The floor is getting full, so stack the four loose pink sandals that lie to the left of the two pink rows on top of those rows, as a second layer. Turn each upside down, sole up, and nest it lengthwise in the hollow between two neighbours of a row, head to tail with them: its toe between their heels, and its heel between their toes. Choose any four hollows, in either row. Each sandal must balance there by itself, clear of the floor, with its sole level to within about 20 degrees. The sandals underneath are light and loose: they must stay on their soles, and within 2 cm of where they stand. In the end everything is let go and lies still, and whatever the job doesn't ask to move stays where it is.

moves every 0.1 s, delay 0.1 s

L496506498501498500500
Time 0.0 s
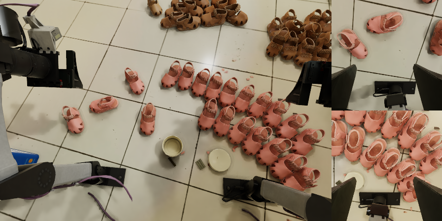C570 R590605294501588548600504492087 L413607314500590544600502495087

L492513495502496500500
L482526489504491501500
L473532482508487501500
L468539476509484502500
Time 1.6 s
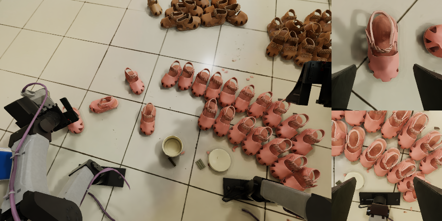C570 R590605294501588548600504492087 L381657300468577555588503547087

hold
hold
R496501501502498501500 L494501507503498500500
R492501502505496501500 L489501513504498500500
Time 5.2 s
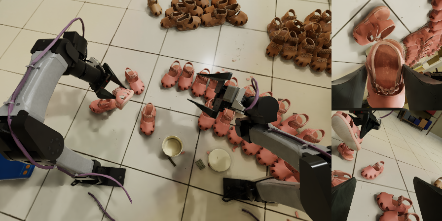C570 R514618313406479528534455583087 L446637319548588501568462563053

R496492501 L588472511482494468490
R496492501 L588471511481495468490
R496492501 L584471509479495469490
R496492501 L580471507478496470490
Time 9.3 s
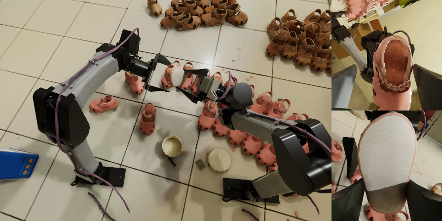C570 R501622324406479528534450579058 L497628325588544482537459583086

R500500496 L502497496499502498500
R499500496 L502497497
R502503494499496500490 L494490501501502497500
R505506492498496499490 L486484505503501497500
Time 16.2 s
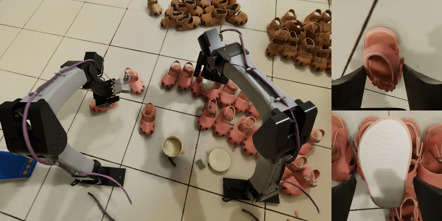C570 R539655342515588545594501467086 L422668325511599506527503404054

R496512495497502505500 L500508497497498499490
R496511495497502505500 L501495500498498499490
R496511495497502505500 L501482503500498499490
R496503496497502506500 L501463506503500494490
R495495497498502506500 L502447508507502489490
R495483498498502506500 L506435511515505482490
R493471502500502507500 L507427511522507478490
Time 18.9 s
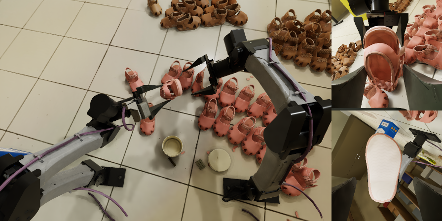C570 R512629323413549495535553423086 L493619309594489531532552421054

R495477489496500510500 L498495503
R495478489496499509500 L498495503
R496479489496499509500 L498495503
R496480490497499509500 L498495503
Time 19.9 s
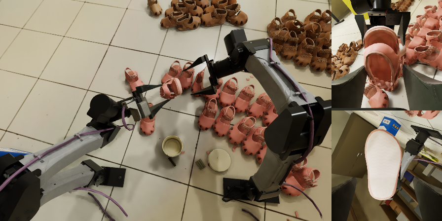C570 R511627322412547494534552422086 L493619310594488532534551421054

R496481491498499508500 L499497501
R496481492498499508500 L499497500
R496481491498499508500 L499497500
R496480491498499508500 L499497500
R496481491498499508500 L499497500
R496481492498499508500 L499497500
R496481492498499508500 L499497500
R496481491498499508500 L499497500
R496480491498499508500 L499497500
R496480492498499508500 L500497500
R500500500500500500500 L500500500
hold
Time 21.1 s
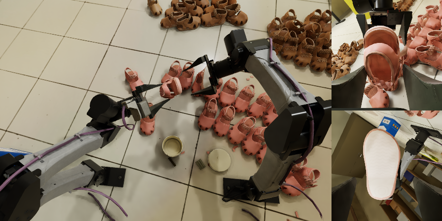C570 R511627322412547494534552422086 L493619310594488533535551421054

hold
R498494499499500503500 L500503500
R497492498499499505500 L500502500
R497492498499499505500 L500502500
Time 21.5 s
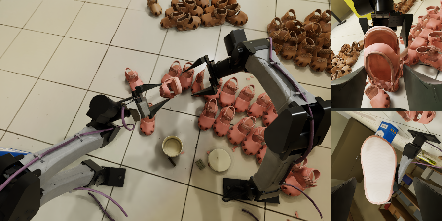C570 R512629322414551495535552422086 L493618310593487533535551422054

R497492498499499505500
R497492498498500505500
R497492498498500505500
R497492498498500505500
R493488495497500506500 L500500501
R488483493496500508500
R478476487494499511500
R471469481492499514500
R467470476491500513500
R467472474490500511500
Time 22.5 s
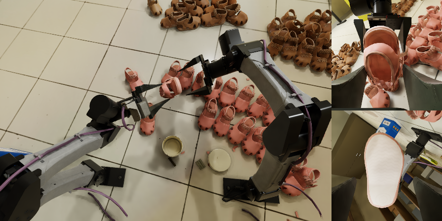C570 R506627322412547495534555424086 L493618310593487533535551421054

R475478478490501507500
R483485482490501505500
R493489487491501504460
R498490490493501503460
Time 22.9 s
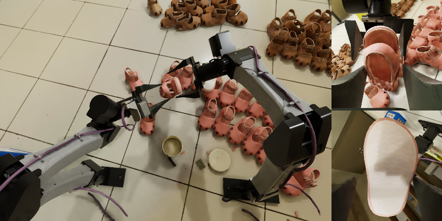C570 R497624318410543494531555422078 L493618310593487534536551422054

R499488491494500504460 L502500498
R499486491495500504460 L503501496499503501490
R499486491495500504460 L503501496
R499486491495500504460 L503500496
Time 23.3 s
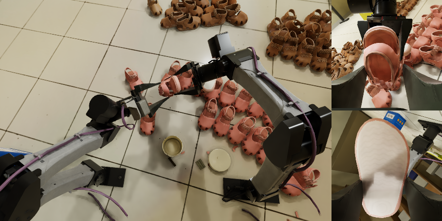C570 R497625318410544494531553421058 L492618311592486536538551422054

R499486491495500504490 L503500496500503501535
R499486491496500505490 L503500496500503501535
R499486491496500505490 L503499496500503501528
R499487491497499505490 L502498498
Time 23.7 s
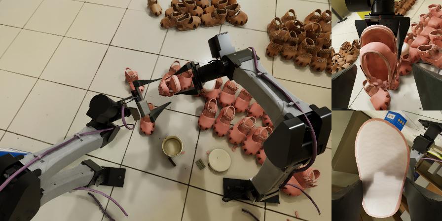C570 R497625318410544494530552420058 L492619311593487535536550422085

R499489491497498504490 L502497498
R499490491498498504490 L502496499
R499489491498498504490 L502496499
R502488493500498505490 L497494496502502499500
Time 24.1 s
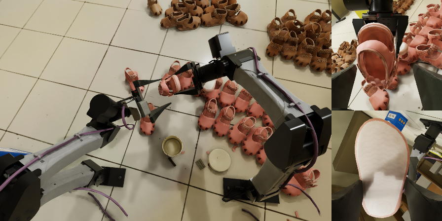C570 R497624318410544494530551419058 L492619310593488534535550421087

R505486494501497505490 L491491493504502499500
R511487497501498503490 L483495490500501500500
R516488502503498502490 L475500488497498502500
R522487501510497496490 L472501490488491504500
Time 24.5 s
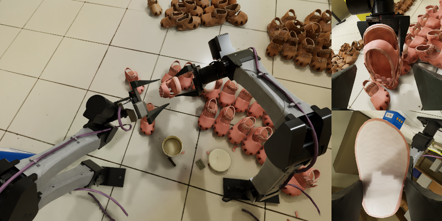C570 R498625316411545492531547418058 L490618309594488534535550421087

R527489498515496491490 L472496493483484506500
R531499492519494482490 L474496497479477507500
R534504489523493476490 L478494505478472508500
R537507486525491472490 L483500510475470509500
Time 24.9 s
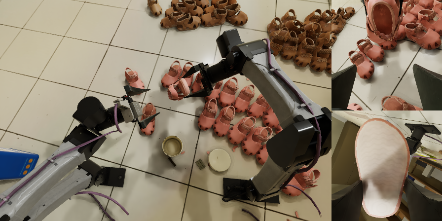C570 R507625313419558491541545421058 L482625304588513545540533414087

R538508484525490470490 L485508515473467511500
R540507486525491468490 L485511516473466511500
R541509487525492467490 L486514516472465511500
R541510486523492466490 L485514514472465511500
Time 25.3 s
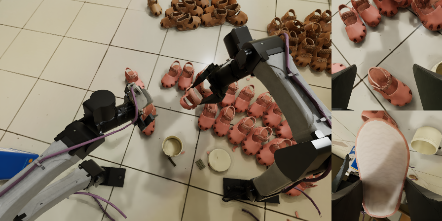C570 R517628308438579499559545432058 L479631304571542556556515418087

R541514484520493465490 L487513512472465511500
R543517485519494465490 L489513511473466511500
R545518485518495464490 L490514511473466510500
R545517487519495464490 L491515510473467510500
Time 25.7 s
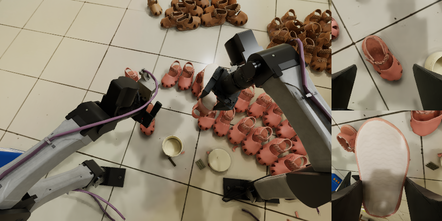C570 R529631302471594517579533449058 L473641305537578550580501439087

R546515488519496464490 L493516509473467510500
R541521491517497467490 L496520509474468510500
R537527493515498470490 L497524510475469510500
R527529496510499478490 L499522509481475508500
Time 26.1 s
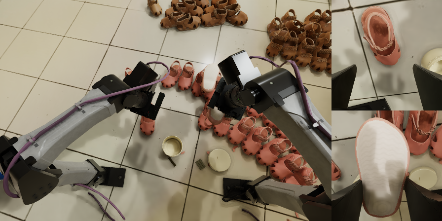C570 R539636297500594534590515458058 L470649304509596526594500466087

R520527498506500485490 L501518509487480505500
R513515500504500491490 L503508507494487501500
R509507498502500495490 L502501506498492500500
R505502499502500497490 L501498504500495499500
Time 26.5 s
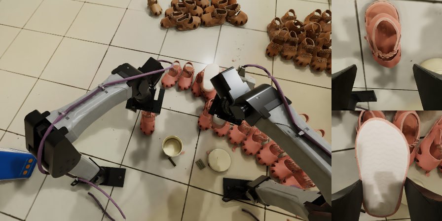C570 R544644297513591539591504459058 L470656306498599512598504483087

R504502499 L501497505500497499500
R503502499 L501498504
R503503498 L501498504
R502503498 L500499504
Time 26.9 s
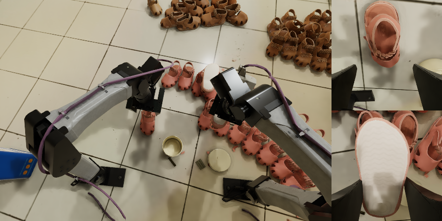C570 R544644297514590540591504459058 L470655306499599512599503484087

R502503498 L500499503
R502503498 L500499503
R503503498 L500499503
R503503498 L500499503
R502502498 L500499503
R502501499 L500499503
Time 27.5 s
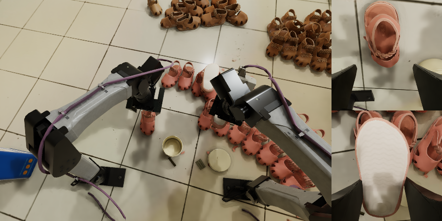C570 R545644297515590540591503459058 L470655306499599512599503485087

R501501499 L500500502
R501501499
R502501499
R502501499
R502501499
R502501499
R502501499
hold
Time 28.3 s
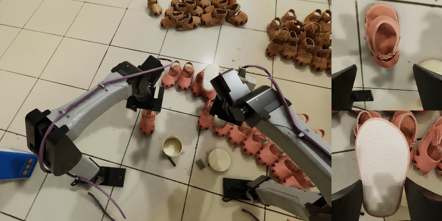C570 R545644297515590541591503459058 L470655307499599512599503486087

hold
hold
hold
hold
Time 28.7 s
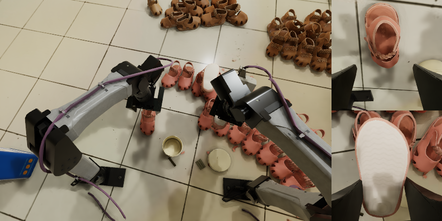C570 R545644296515590541591503459058 L470655307499599512599503486087

hold
R501505502 L499508501
R503510503500499500490 L498516502500500502500
R504517503499498500490 L497527503499499502500
R504521503498496501490 L496536503499498503500
R504523502498497501490 L494539500498498503500
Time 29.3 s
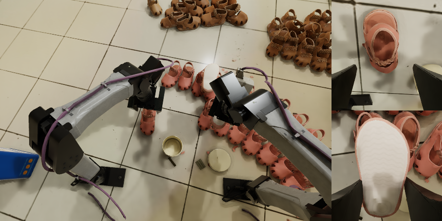C570 R545647297514589542592504461058 L471657309500599513599502486087

R503524499497497501490 L493537498498499503500
R501521497497498501490 L493529497498500503500
R500518497497499502490 L493522497498500503500
R500513498497500502490 L494514497499501502460
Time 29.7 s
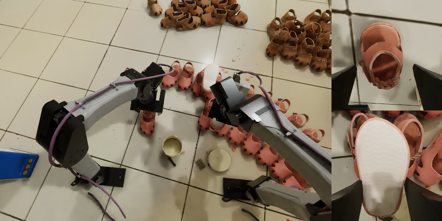C570 R546655298514589543593503464058 L470668310498599511599503488087

R500511498497500502490 L495510496500501502460
R499508499497500501490 L495508496500501502460
R499506498497500501490 L495507495499501502460
R499506498497500501530 L495507495499501502460
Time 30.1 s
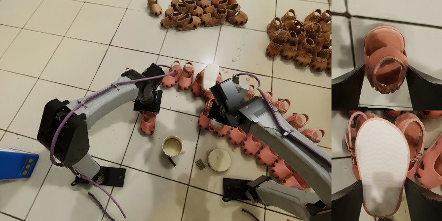C570 R546657298513589543593504464058 L470669310498599511599503488061

R499506498497500501530 L495507495499501502460
R500506498497500501525 L495507495
R499506498497500501500 L495507495
R499506498497500501500 L495507496
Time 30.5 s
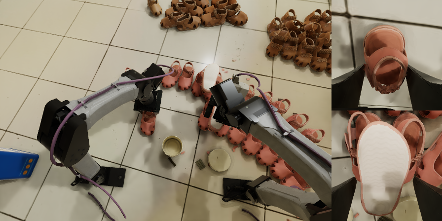C570 R546657298513589543593503464086 L470669310498599511599503488061

R499505499497500501500 L495506496
R499505499497500501500 L495505496
R499505499497500501500 L497496498500501501490
R499505499497500502500 L499488500501501500490
R499505499497500502500 L498480499505505500490
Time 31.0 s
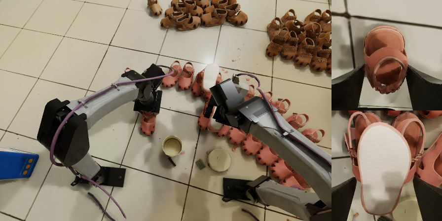C570 R546657298513589543593503464086 L470670310498599511599503488061

R499505499497500501500 L496472499509508499490
R498495501498500501500 L498462501518513494490
R497485503500501502500 L500456502525517490490
R496471504 L503454501529521487490
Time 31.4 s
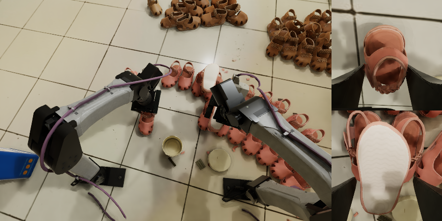C570 R546657298513590542593503464086 L469666310500599516599502485061

R494458508503500503500 L504457498529523487490
R493455509500502507500 L502460498528524488490
R492456509496503510500 L502462498528524489490
R485461513490506520500 L507464497528524489490
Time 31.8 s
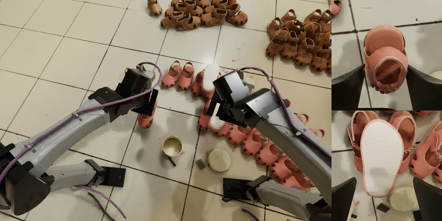C570 R547646297513591539593502464086 L471651312525584548593494463061

R476469517485509528500 L512465496529524489490
R466478519480509534500 L518468495529525489490
R457482521478509538500 L522470494529525489490
R451482522477509541500 L523472493529525489490
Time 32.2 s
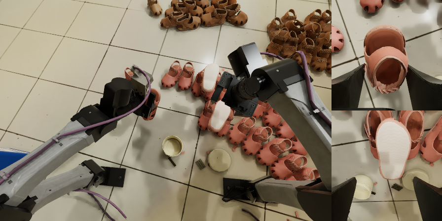C570 R544636302495597524587515454086 L475641313548560564582496443061

R450480522476510542500 L524473492529525489490
R449477522476510543500 L525474491528525490490
R450475523476511543500 L525474491528524490490
R450474523476511543500 L525474490529524490490
